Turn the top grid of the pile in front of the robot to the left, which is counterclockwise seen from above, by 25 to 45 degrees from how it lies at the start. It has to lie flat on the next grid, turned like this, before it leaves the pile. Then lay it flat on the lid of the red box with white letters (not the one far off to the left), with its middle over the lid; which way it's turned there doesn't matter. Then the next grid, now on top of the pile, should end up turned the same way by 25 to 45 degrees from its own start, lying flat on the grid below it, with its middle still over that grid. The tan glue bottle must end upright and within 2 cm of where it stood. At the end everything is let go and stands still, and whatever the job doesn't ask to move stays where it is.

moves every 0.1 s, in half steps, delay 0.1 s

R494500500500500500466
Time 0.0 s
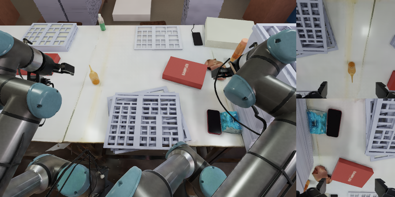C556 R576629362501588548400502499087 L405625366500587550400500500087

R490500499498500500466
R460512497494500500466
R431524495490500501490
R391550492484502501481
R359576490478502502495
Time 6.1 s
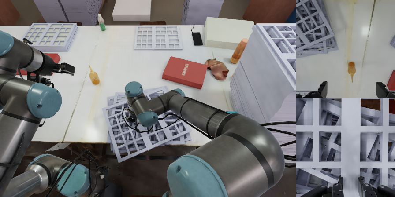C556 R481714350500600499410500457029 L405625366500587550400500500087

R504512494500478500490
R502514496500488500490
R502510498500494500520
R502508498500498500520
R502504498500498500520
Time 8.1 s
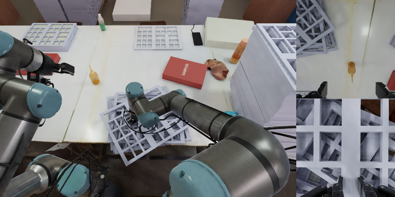C556 R482712349500600499416500446029 L405625366500587550400500500087

R552474605500514500490
R570484641500520500490
R584492666500524500490
R593494682500526500490
R600496691500528500490
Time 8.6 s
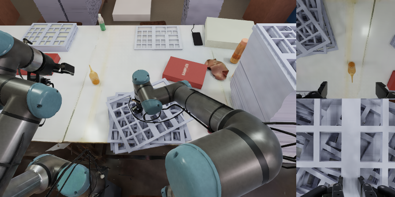C556 R490708365500600500412500453029 L405625366500587550400500500087

R602498695500528500490
R602498697500528500490
R604498697500528500490
R604498699500528500490
R604498699500528500490
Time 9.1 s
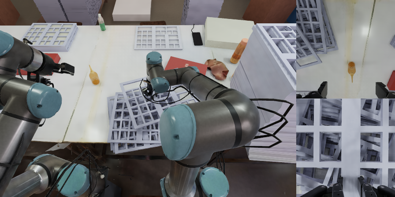C556 R505708394500600499406500467029 L405625366500587550400500500087

R604498699500528500490
R602500699500530500490
R602500697500530500490
R602500697500530500490
R604500697500530500490
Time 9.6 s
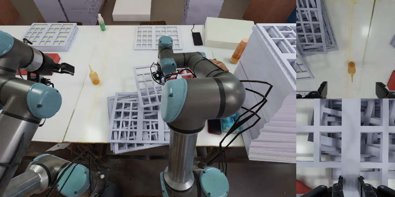C556 R520708424500600499402500481029 L405625366500587550400500500087

R604500697500528500490
R604500697502528502490
R602500695502528502490
R600502693502528500490
R588512670500526500490
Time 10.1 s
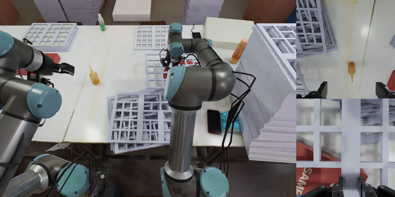C556 R535708454500600500400500496029 L405625366500587550400500500087

R577522647500522500490
R558538604500516500490
R539552569500510500490
R523556540
R512558521
